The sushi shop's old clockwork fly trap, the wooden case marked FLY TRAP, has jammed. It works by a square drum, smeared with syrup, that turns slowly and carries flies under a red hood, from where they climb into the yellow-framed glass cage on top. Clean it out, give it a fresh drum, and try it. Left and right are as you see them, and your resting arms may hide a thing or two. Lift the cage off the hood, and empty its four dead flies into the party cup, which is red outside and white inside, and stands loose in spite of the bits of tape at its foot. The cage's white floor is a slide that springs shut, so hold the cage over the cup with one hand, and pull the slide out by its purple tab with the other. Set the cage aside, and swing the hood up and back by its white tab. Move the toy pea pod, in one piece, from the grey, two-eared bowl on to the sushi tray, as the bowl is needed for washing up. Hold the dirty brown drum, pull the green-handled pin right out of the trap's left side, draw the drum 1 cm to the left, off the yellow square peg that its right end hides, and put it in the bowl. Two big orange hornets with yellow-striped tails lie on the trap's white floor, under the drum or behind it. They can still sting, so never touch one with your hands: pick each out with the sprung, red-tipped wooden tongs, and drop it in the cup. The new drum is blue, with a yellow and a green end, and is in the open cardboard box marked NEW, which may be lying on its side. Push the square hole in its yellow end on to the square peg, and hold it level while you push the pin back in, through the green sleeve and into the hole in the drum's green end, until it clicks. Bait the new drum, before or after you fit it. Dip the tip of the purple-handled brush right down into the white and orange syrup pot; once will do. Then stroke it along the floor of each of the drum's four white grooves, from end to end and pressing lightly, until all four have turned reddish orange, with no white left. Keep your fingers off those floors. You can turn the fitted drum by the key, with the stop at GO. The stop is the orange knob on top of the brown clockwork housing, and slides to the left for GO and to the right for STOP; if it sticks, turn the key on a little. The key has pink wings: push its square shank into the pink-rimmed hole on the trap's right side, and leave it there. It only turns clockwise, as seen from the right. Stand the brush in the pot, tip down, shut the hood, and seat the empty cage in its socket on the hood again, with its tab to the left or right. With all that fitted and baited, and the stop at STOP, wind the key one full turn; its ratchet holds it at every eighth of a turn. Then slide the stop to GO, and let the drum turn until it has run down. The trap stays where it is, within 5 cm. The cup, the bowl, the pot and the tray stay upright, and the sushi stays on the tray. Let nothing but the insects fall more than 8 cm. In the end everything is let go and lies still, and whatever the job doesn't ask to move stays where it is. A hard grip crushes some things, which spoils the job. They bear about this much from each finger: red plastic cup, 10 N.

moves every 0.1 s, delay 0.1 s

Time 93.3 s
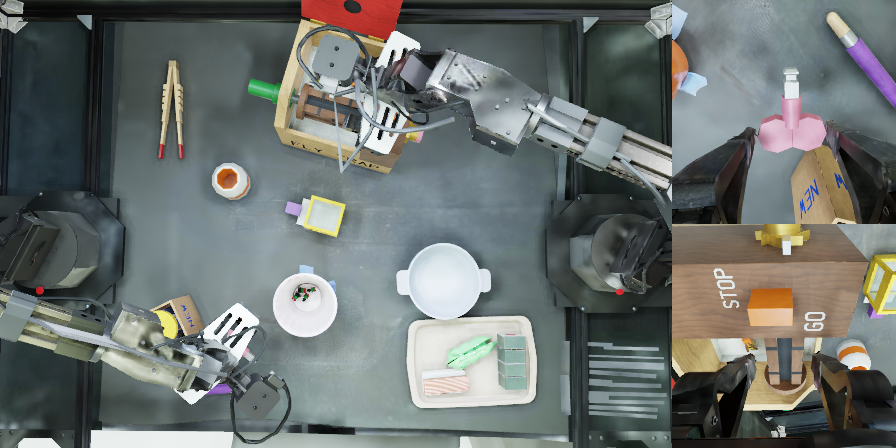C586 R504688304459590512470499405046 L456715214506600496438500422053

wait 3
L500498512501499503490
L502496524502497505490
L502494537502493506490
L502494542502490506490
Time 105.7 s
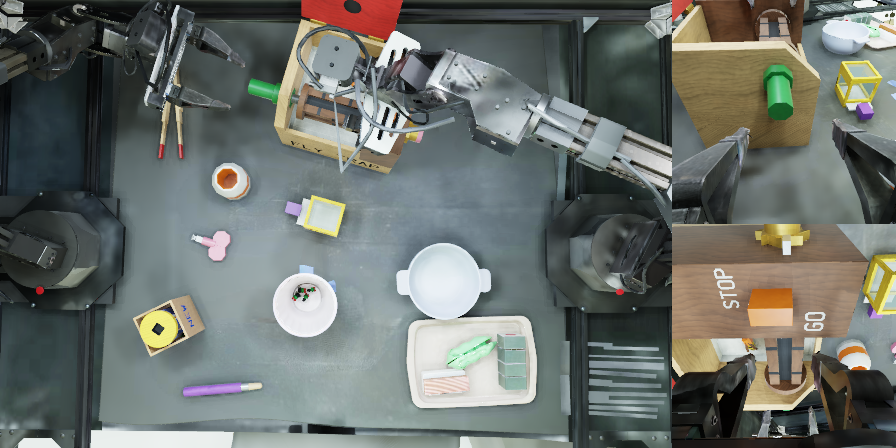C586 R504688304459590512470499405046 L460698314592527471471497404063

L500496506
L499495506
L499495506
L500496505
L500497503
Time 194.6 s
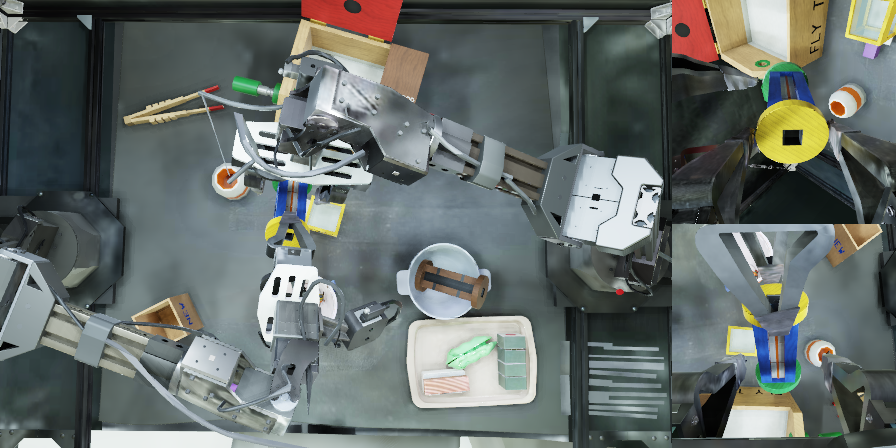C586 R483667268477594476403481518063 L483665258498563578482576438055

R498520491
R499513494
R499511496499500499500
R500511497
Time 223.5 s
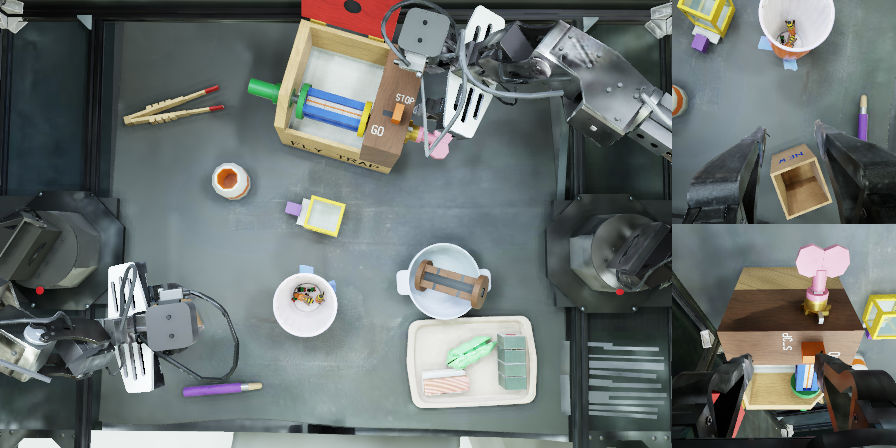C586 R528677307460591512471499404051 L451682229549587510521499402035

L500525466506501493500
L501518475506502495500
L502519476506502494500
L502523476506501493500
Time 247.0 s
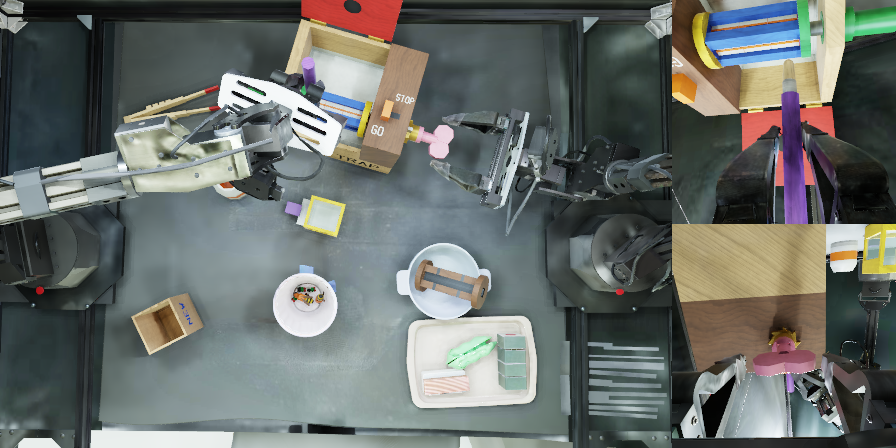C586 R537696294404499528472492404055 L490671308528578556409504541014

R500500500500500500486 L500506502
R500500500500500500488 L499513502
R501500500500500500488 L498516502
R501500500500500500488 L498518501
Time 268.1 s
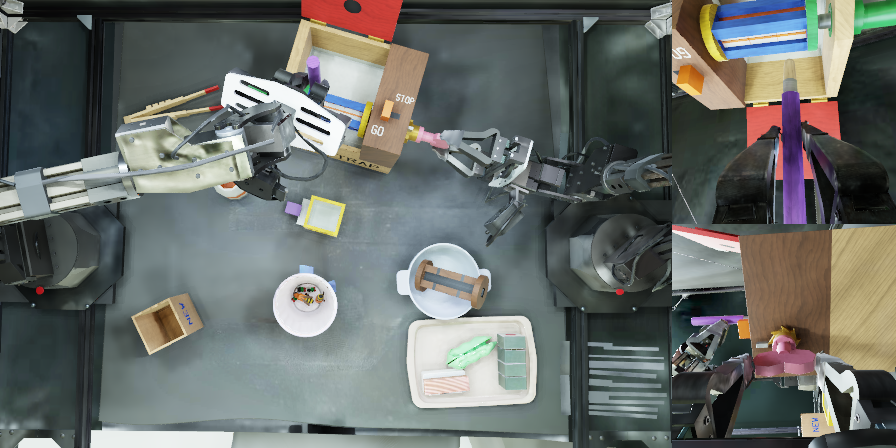C586 R537696293404500529498600494053 L491669308530577556409505542014

L498521503
L499520502
L499518503
L499517503
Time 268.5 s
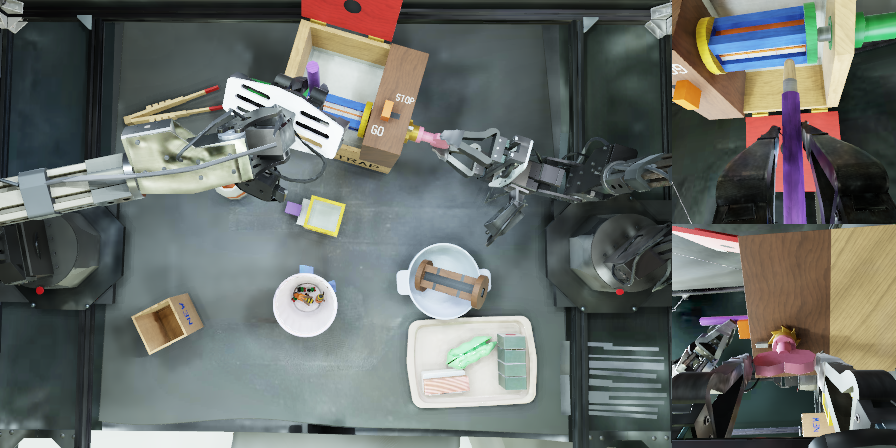C586 R537696293404500529498600493053 L491674308530577556409505542014

L499516503
L498515503
L498514503
L499512503
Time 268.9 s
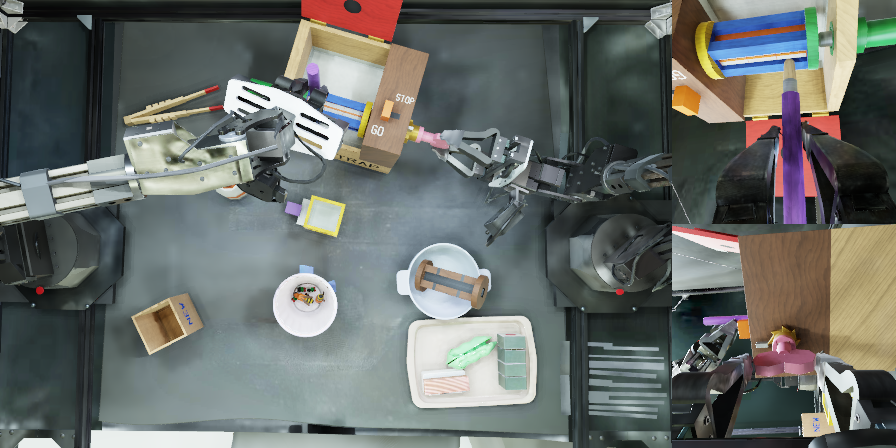C586 R537696293404500529498600493053 L491675308531577556409505542014

L499511503
L499511503
L500511501
L502508501
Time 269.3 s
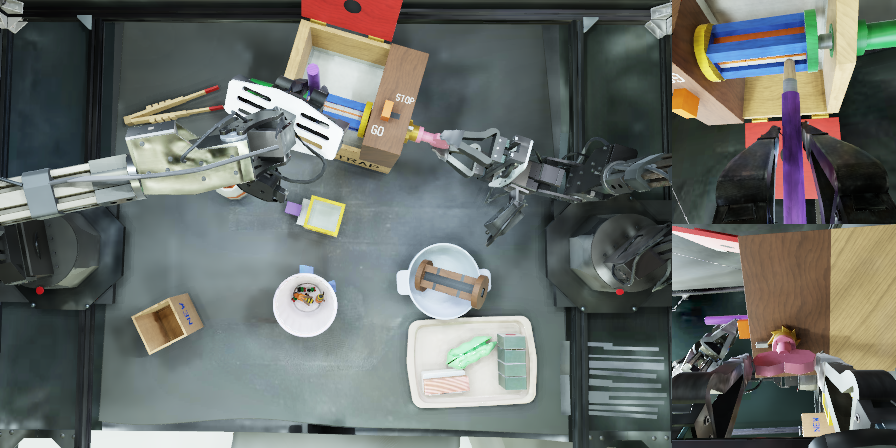C586 R537696293404500529498600493053 L491676308530577556409505542014

L505506500
L508503498
L511502497
L513502495
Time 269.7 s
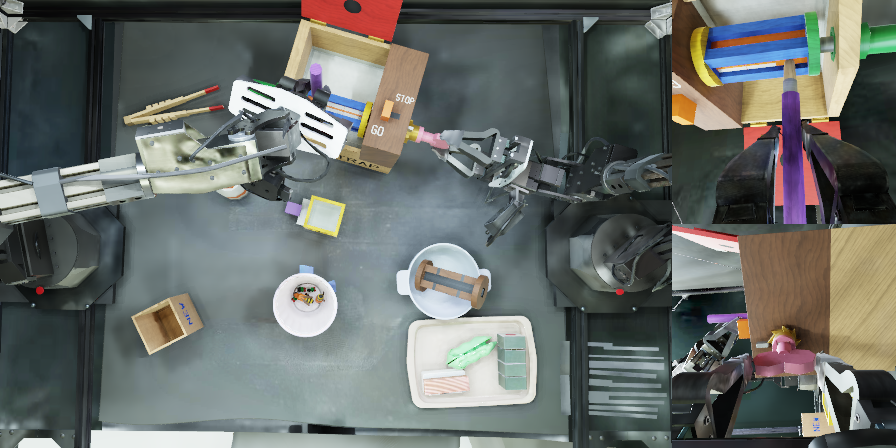C586 R537696293404500528498600493053 L492677309528577557409503541014

L514502493
L515501492
L516502490
L517501489
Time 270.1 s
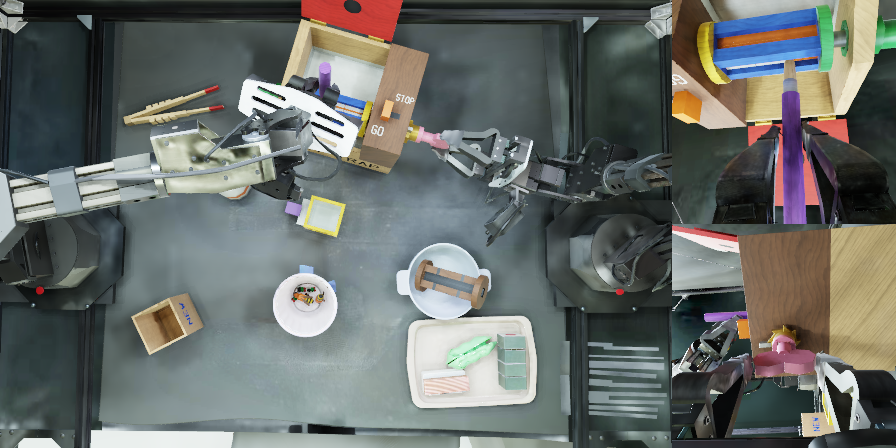C586 R537696293404500529498600493053 L495677309527577557408503540014

L517502489
L516501489
L516501489
L516501489
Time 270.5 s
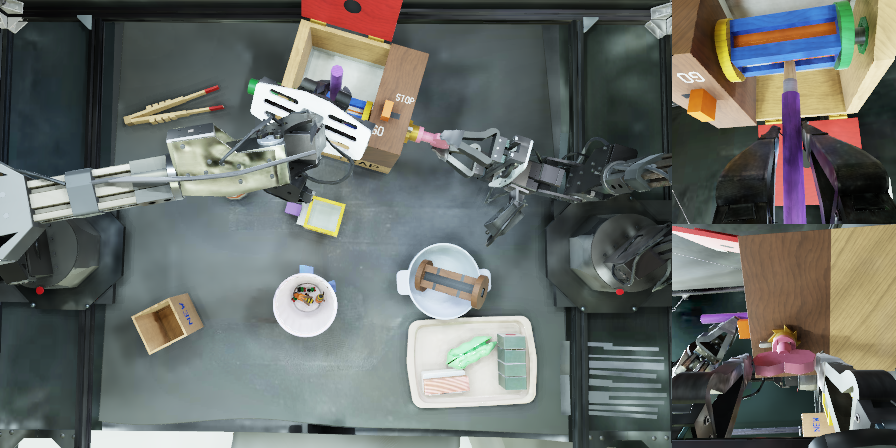C586 R537696293404500529498600493053 L499677308527577557408503540014

L516501488
L516501488
L516501488
L517501488
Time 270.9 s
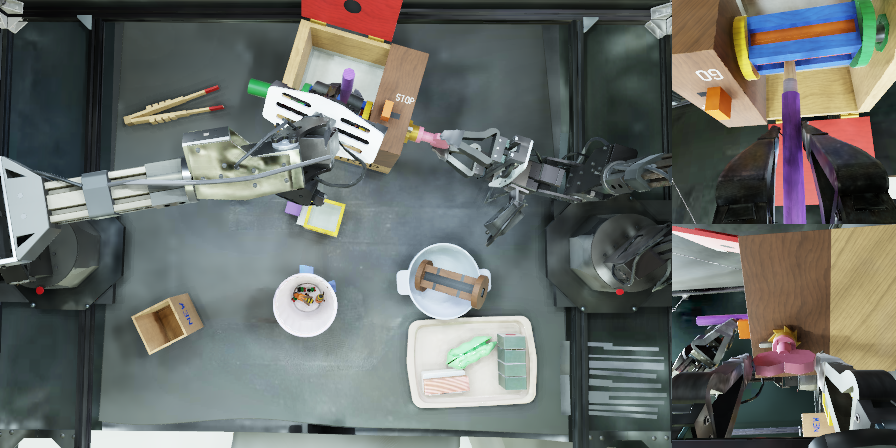C586 R537696293404500529498600493053 L502677307527577557408502540014

L517501488
L516501488
L512502490
L509501490
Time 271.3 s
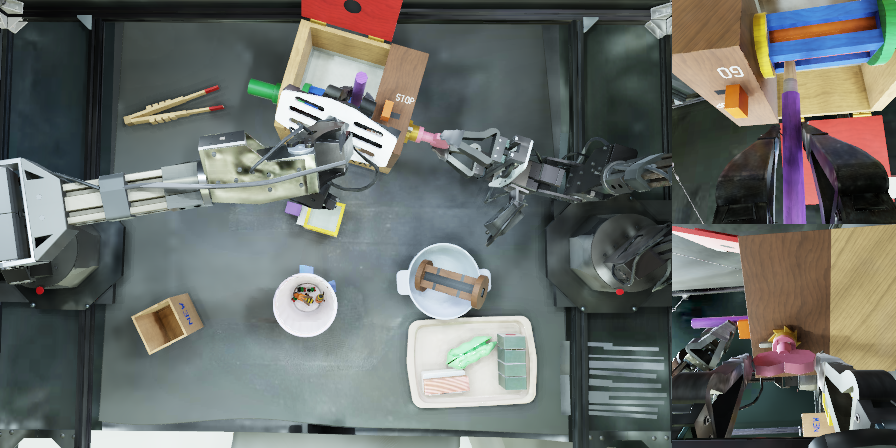C586 R537696293404500529498600493053 L506677306527577558408502540014

L505496491
L504491491
L503490492
L503488493
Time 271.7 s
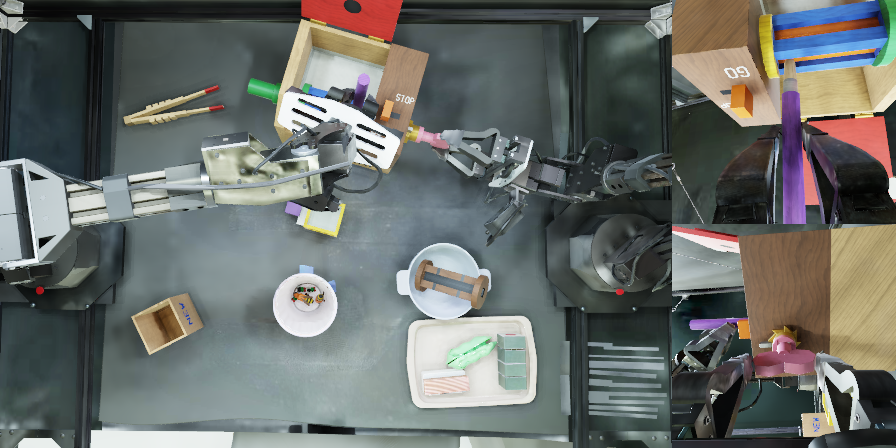C586 R537696293404500529498600493053 L507677305527578557408503540014

L502487496
L502485496
L501484496
L501484496
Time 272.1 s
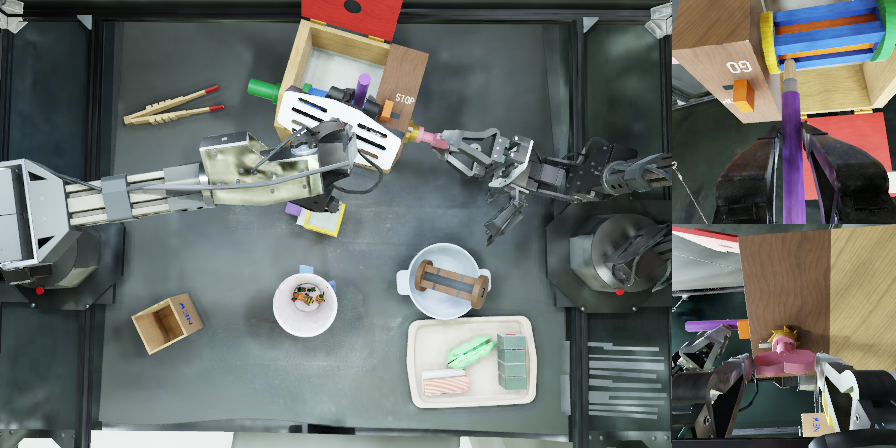C586 R537696293404500529498600493053 L507675305526578556408502540014

L501485496
L502487496
L502489496
L502489497
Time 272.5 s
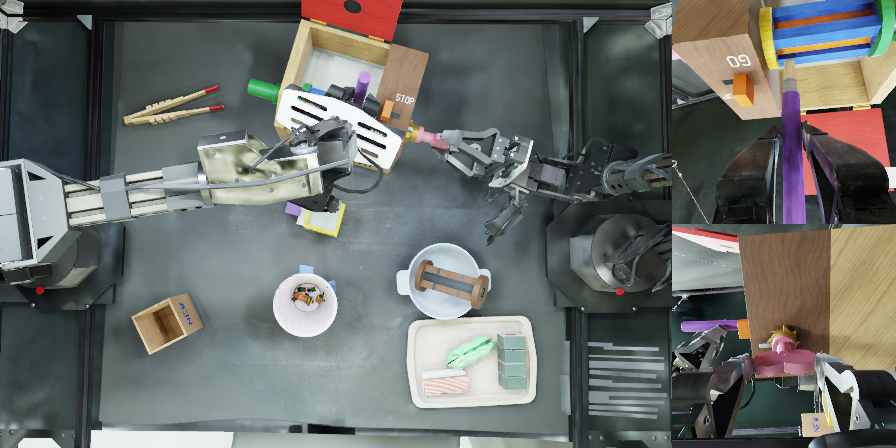C586 R537696293404500529498600493053 L507674305526578556408502540014

L502490496
L502490497
L502491496
L501492497
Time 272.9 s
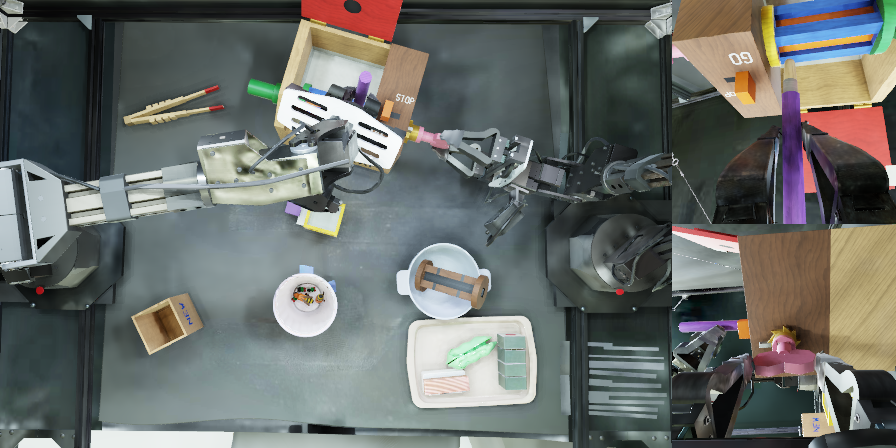C586 R537696293404500529498600493053 L507672304527578556409503540014

L500494498
L499497500
hold
hold
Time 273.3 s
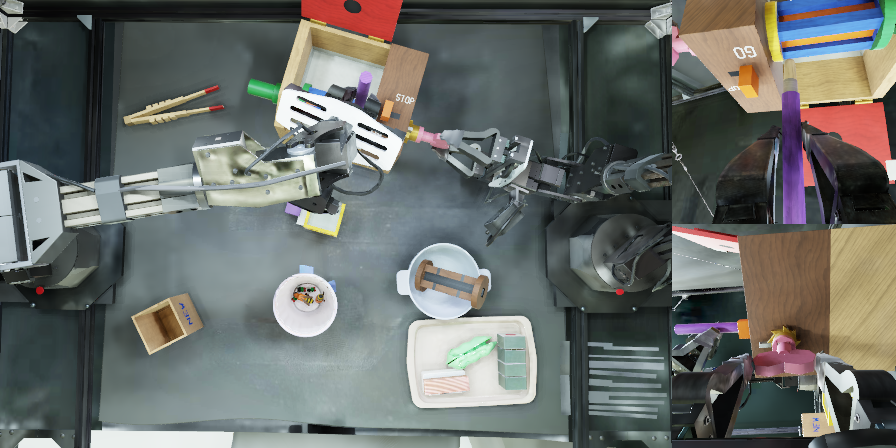C586 R537696293404500529498600493053 L507671304528578556409504541014

hold
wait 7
R500501500500500500514 L497490499
R500500500500500500512 L494479498500499500490
R500500500500500500510 L482487492500496500490
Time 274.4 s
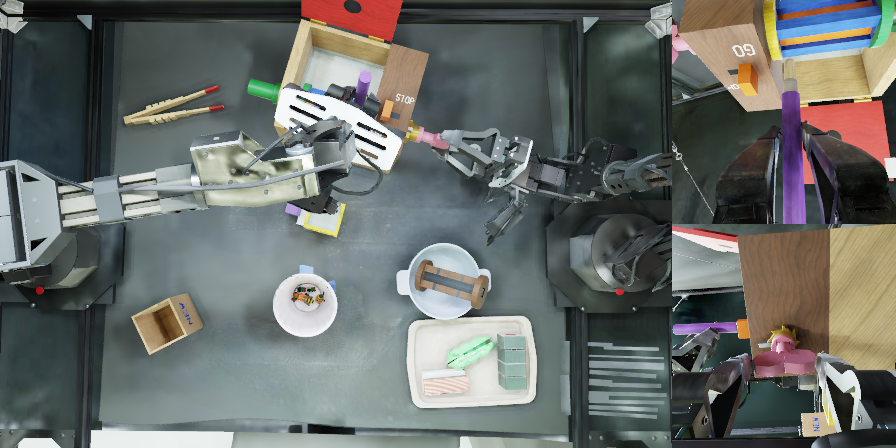C586 R537697293404500528498600493063 L506668304528578556409503541014

L473502487500494499490
L466514483500493500490
L477513488500496501490
R507499499 L476515490500496501490
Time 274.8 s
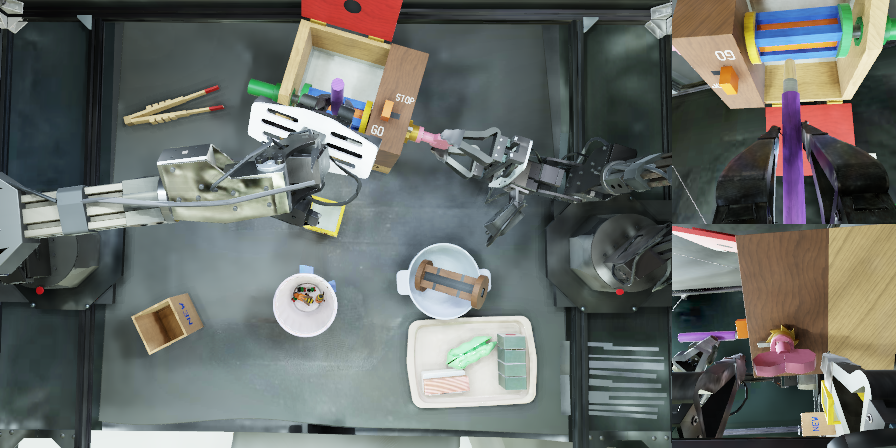C586 R537697293404500528498600493064 L498668300525577558406505535014

R514499497 L471519489500495501490
R519499496 L465521486500493501490
R515499497 L475518488500496501490
R515499496 L474518488501496501490
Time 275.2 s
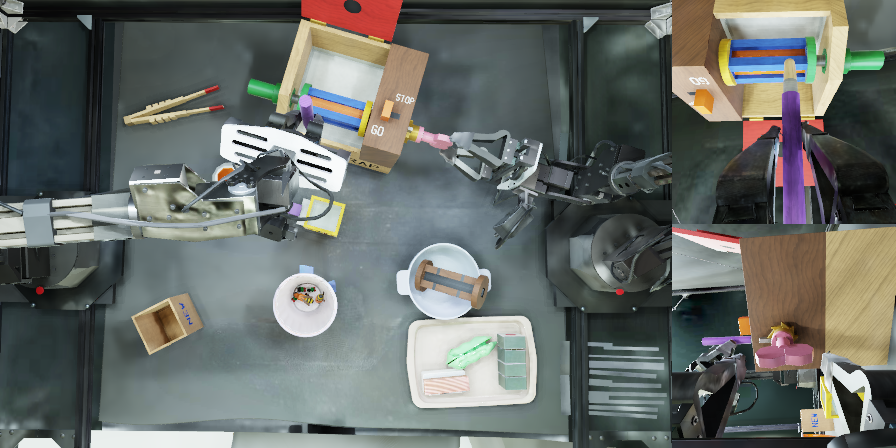C586 R541697292404500528498600493064 L488672296522577559404505529014

R517499494 L470520488501494501490
R521499495 L464522486500493502490
R516500496 L474519489500496502490
R509501498514501495500 L473519490500495502490
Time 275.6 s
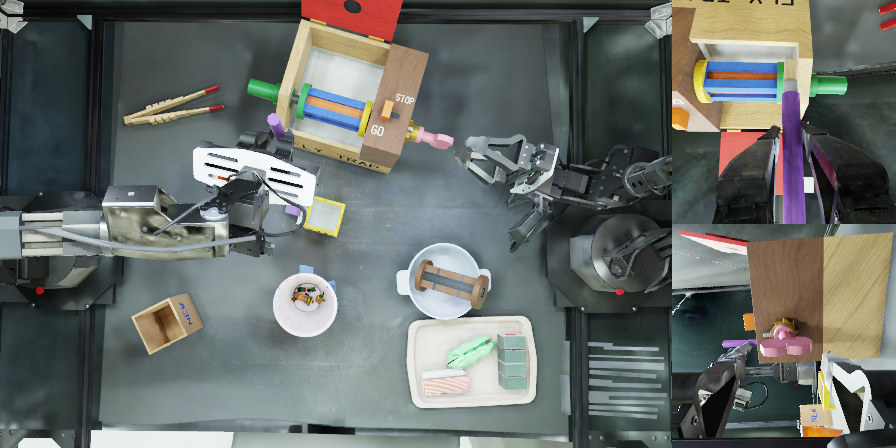C586 R547696291404500529498600494064 L477676291519577561403506522014

R503501497528500491500 L469522488500494502490
R501501497535500489500 L464524485500493502490
R500501498525500492500 L474519488501496503490
R500501499525500492500 L473519490501496503490
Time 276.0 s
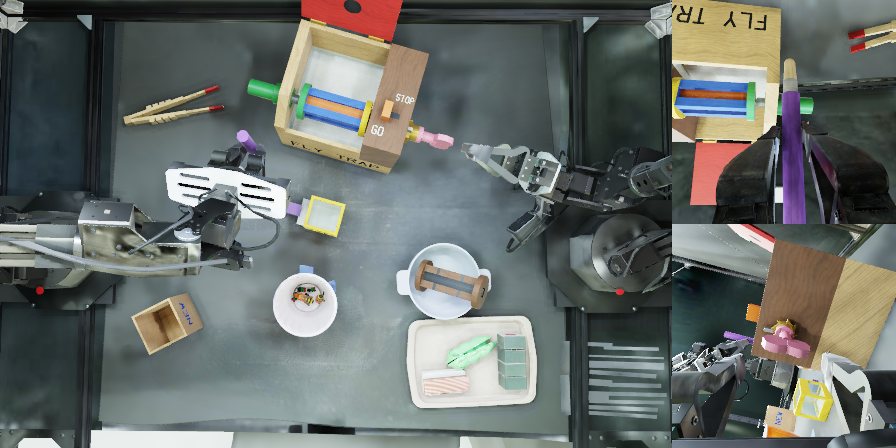C586 R548696291404500529508596526064 L468680287516577562402507516014

R501501498531500490500 L468522489501494503490
R500502498537500489500 L463524487501493503490
R500502498524499492500 L474519490500495503490
R500502498532500490500 L482526494501497503490
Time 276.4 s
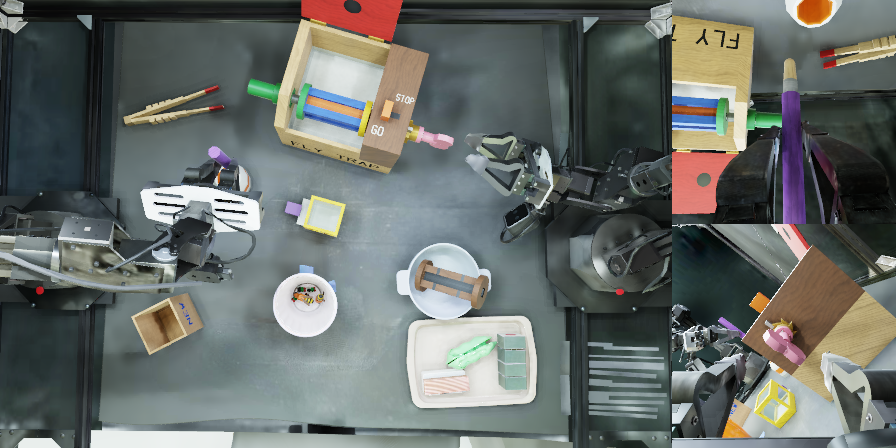C586 R548697291405500530519578560064 L458685283512576563401508509014

R500501498547500486500 L486535496501497503490
R500500499558500483500 L490530497501499503490
R500501499559500482500 L495520499501500504490
R500501499559500482500 L497513501501500504490
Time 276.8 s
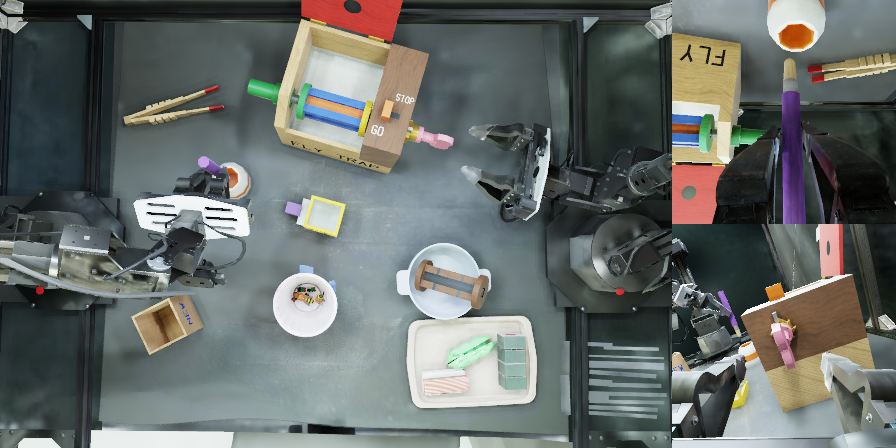C586 R548697291405499530530516594064 L454691282511576564401508507014

R500502499559500482500 L497511501501499504490
R501502500560500482500 L497511500500499504490
R501501501560500482500 L497511501500499504490
R501501501560500482500 L498508501
